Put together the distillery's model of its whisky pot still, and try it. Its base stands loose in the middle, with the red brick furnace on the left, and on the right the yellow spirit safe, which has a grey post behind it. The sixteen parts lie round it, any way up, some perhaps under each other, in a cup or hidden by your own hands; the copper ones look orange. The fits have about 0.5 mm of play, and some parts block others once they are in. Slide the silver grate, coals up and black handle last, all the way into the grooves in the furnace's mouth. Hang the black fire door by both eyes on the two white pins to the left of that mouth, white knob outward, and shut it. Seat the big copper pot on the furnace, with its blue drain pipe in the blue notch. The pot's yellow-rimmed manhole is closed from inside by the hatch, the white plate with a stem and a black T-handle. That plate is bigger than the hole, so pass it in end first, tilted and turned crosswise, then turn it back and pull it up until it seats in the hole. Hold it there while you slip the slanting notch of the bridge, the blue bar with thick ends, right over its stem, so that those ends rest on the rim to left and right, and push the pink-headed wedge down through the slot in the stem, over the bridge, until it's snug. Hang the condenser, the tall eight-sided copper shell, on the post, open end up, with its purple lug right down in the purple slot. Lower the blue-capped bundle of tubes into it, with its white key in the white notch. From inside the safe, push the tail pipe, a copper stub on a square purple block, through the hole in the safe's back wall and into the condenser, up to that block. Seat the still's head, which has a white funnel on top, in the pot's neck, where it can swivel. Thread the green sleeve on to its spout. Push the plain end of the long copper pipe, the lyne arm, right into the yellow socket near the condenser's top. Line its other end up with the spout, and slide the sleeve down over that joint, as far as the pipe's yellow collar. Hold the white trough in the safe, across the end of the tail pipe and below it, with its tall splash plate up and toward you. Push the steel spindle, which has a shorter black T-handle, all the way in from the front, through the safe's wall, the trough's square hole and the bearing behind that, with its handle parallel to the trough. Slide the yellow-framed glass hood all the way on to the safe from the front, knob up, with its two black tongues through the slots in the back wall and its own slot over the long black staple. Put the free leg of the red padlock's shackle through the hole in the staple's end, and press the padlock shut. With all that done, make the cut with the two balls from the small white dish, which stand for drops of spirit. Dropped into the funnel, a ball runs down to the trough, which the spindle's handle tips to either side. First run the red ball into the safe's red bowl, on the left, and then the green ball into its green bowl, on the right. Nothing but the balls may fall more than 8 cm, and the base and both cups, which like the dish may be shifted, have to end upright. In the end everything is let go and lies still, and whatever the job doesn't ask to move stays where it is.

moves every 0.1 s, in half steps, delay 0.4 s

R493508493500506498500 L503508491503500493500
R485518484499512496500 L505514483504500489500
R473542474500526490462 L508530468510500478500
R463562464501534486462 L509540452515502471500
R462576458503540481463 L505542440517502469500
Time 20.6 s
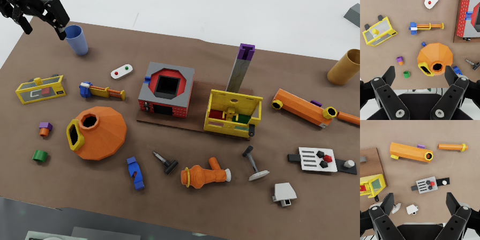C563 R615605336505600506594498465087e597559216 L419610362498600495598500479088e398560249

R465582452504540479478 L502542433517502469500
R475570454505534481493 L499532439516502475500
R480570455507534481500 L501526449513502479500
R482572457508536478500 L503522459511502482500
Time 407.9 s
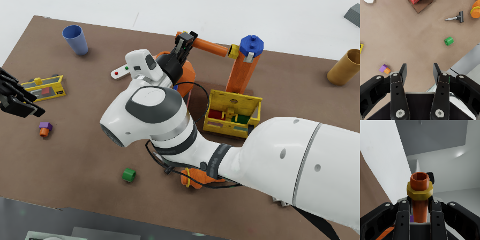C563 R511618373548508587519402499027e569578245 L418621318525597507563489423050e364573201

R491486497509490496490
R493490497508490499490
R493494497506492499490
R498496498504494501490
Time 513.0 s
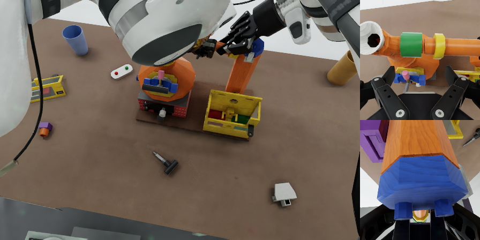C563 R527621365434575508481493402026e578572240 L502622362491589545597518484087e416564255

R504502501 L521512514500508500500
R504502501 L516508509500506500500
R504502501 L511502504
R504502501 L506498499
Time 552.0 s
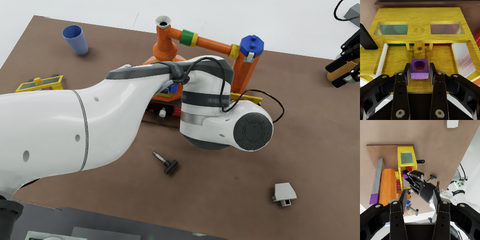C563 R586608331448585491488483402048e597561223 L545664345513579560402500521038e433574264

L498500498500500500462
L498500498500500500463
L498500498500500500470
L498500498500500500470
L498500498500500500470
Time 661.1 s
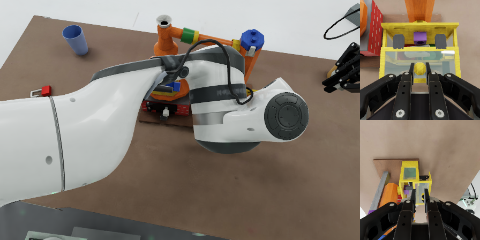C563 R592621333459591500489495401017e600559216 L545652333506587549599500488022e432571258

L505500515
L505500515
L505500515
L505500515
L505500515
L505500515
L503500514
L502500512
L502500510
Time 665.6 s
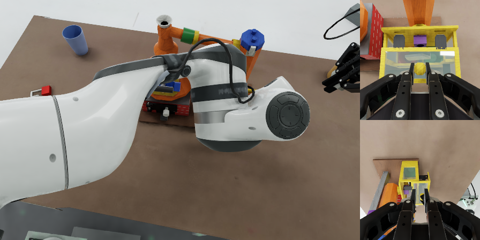C563 R592621333459591500489495401017e600559216 L546652335506586551599501487022e432572259

L497504492
L495502495
L493502495
L493502495
L493502495
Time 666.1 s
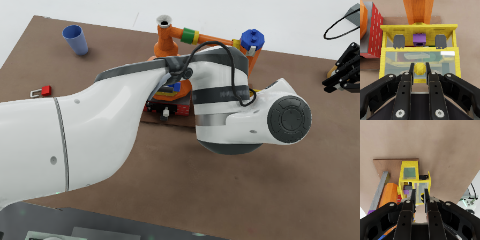C563 R592621333459591500489495401017e600559216 L546652333506586551599501488022e433572258

L493502495
L493502497
L495502497
hold
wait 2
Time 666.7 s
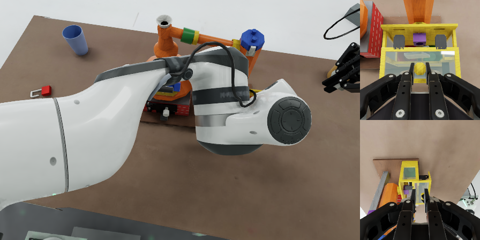C563 R592621333459591500489495401017e600559216 L546652333506586551599501488022e432572258

hold
hold
hold
L504500501
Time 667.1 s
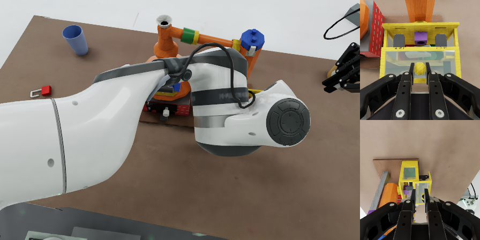C563 R592621333459591500489495401017e600559216 L545652333505586551599501488022e432572258

L505500503
L505500503
L505500507
L504500509
L504500511
L505500515
L505500517
L506500521
L506500521
L506500523
L508500519
L508500519
L508500519
L508500519
L508500519
L509500517
L510502512
L508502511
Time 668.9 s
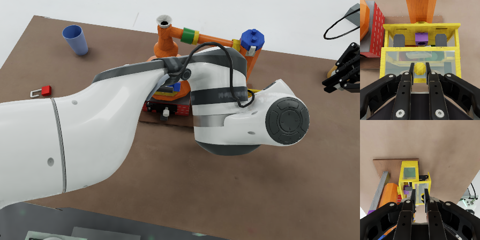C563 R592621333459591500489495401017e600559216 L545652333505586551599501488022e432572258

L508502509
L508502509
L509502504502498500490
L508502501
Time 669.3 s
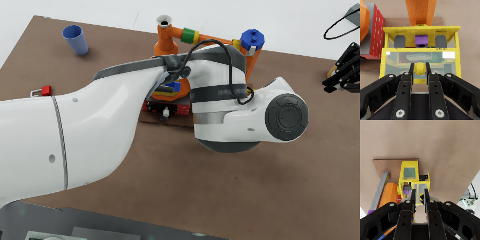C563 R592621333459591500489495401017e600559216 L545652335505586551599501487022e432572259

L510502498
L510502498
L510502498
L510502498
L510502500
L510502500
L508502501
L506502501
L502502500
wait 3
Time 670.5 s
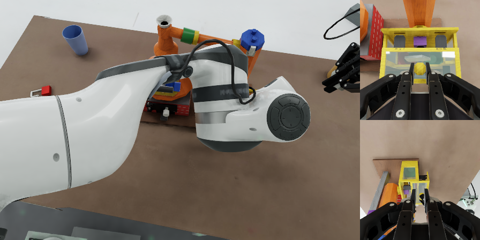C563 R592621333459591500489495401017e600559216 L546652335505585552599501488022e433572259

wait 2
L498502502
L499500504
L499500506
L500500510
L500500512
L501500514
L501500514
L500500512
L500500510
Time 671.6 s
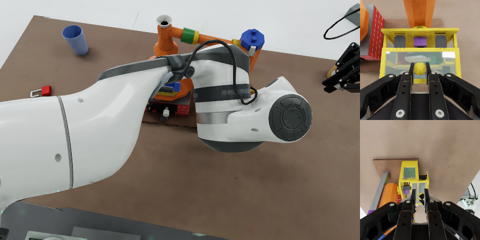C563 R592621333459591500489495401017e600559216 L546652336505585552599501489022e433573259

L500500510
L499500508
L499500506
L499500506
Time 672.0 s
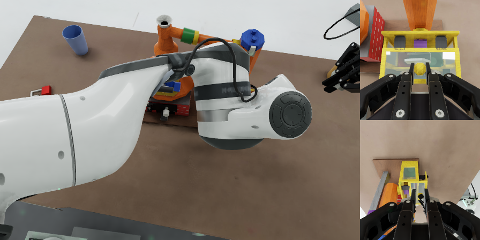C563 R592621333459591500489495401017e600559216 L546652337505585553599501489022e434573260

L499500504
L499500504
hold
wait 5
L500500502
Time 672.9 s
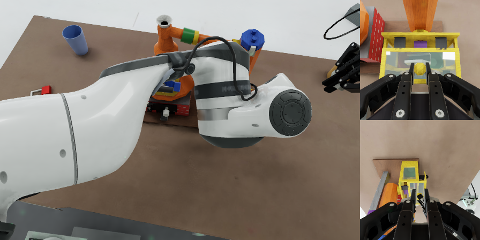C563 R592621333459591500489495401017e600559216 L546652338505585553599501489022e434573260

L499498504
L500498510
L501498514
L501498518
L502498524
L503498528
L503498526
L502498522
L501498518
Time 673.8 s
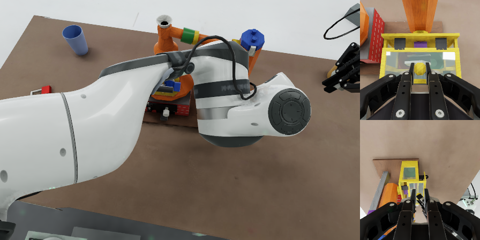C563 R592621333459591500489495401017e600559216 L546652339505585553599501489022e434574260

L500498512
L502498510
L501498504
L501498504
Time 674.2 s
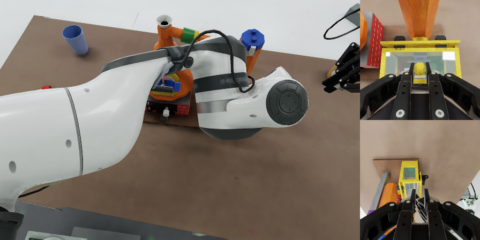C563 R592621333459591500489495401017e600559216 L547652343505585553599501488022e435575262

L501498504
L501498504
L501498504
L501498504
L501498504
L501498504
L499498506498496498490
L499498506
L499498506
L499498506
L499498506498494498524
L499498506498494498524
L499498506498494498524
L501498504498496498516
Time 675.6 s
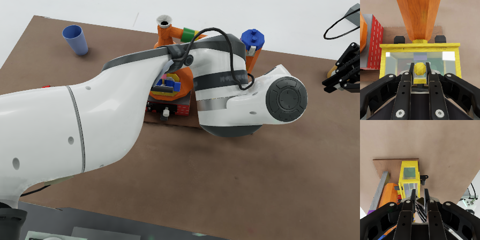C563 R592621333459591500489495401017e600559216 L547652344506585553599501488022e435575263

L503496493
L502494487
L499494486
L499494486
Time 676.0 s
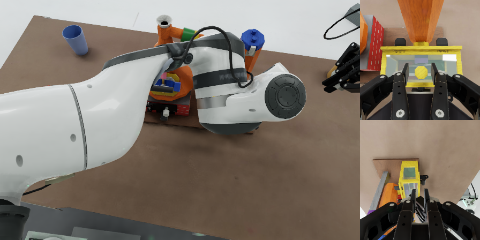C563 R592621333459591500489495401017e600559216 L547653346505585553599501489044e436576263

L498496488
L495496493
L493496495
L493496497
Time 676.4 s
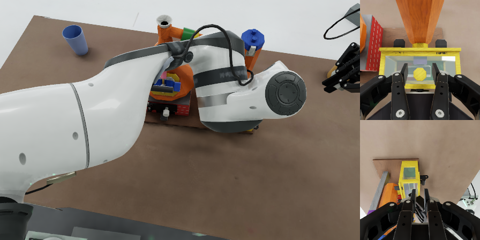C563 R592621333459591500489495401017e600559216 L547652346506585552599500489046e436576264

L494496499
L494496499
L496496499
L496498499
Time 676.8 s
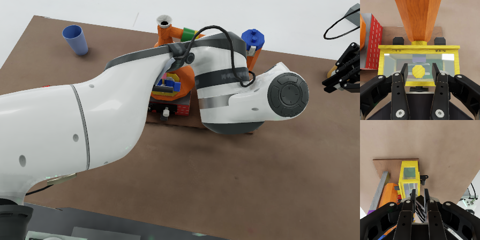C563 R592621333459591500489495401017e600559216 L548652345505585552599500489046e436576263

L496500499
L496502499
L496504499
L498504498
hold
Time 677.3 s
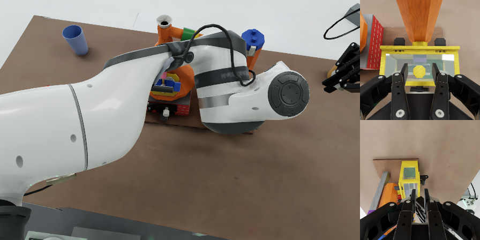C563 R592621333459591500489495401017e600559216 L547651345505585552599500490046e436576263

hold
hold
hold
L499490496
L500480490
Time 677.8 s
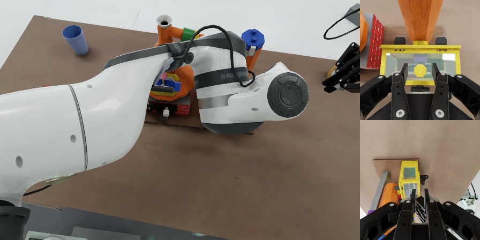C563 R592621333459591500489495401017e600559216 L547652345505585552599501490046e436576263

L496462478500498498500
L494448469
L479432463497492496500
L465422462497488492500
L436422473494480487500
L410424486491476481500
L395444503491476481518
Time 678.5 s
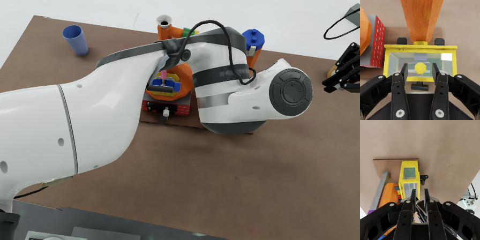C563 R592621333459591500489495401017e600559216 L547647342506585552600499491046e434574261

L389460514493478483518
L395474517493480485517
L429488511496486489505
L433494510496488487500
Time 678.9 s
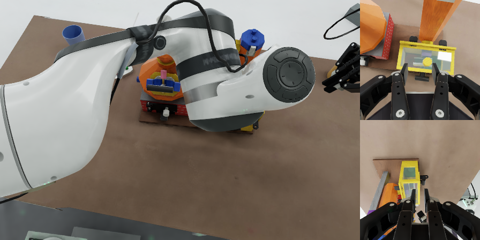C563 R592621333459591500489495401017e600559216 L539635339507587549600492501047e426568256

L433496512495486485500
L422494516495484485500
L436492516498488488500
L431490515498488488500
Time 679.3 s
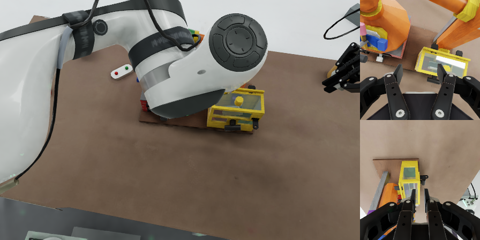C563 R592621333459591500489495401017e600559216 L524630341507588546598486512064e417563250

L429492513496488487500
L420492517495486485500
L435492514496490489500
L433492514496490489500
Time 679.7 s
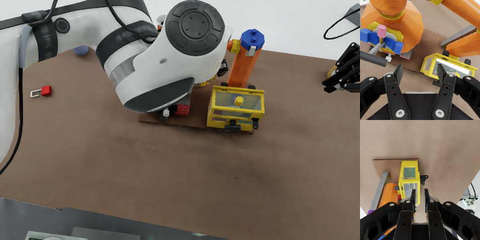C563 R592621333459591500489495401017e600559216 L512629344509589544596480522064e409561245

L431490515496492489500
L422492518496490487500
L438492515498494490500
L434490516498492490500
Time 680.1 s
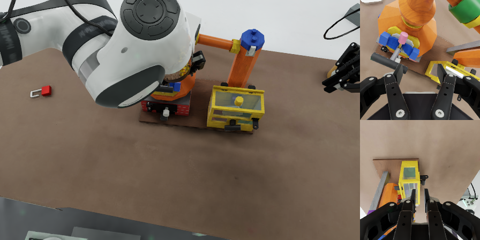C563 R592621333459591500489495401017e600559216 L500629346511590541591475532064e404559240

L431490515496492489500
L424490518496490487500
L438490517498494490500e483500473
L436490518498492490500e485500472
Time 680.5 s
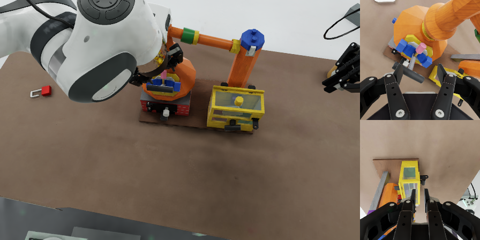C563 R592621333459591500489495401017e600559216 L488629349512591539587471541064e399559236

L432490518496492491500
L424490520496490489500
L442490517499494492500
L436490516497492492500
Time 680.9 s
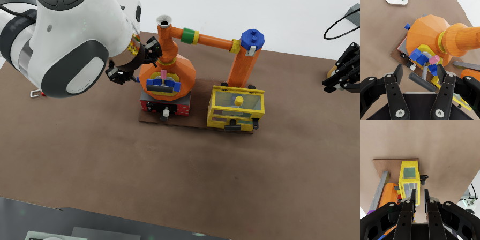C563 R592621333459591500489495401017e600559216 L477628351515592536581468549064e395559233

L434490516496490491500
L422492518494490491500
L436492516497494492500
L433490514495492493500
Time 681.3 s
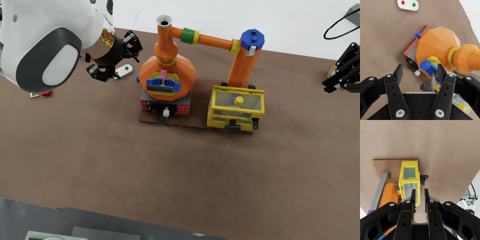C563 R592621333459591500489495401017e600559216 L465628354517592534575465557064e392559229

L431490513493490493500
L420490517492488491500
L435490514495494493500
L434490516495494493500
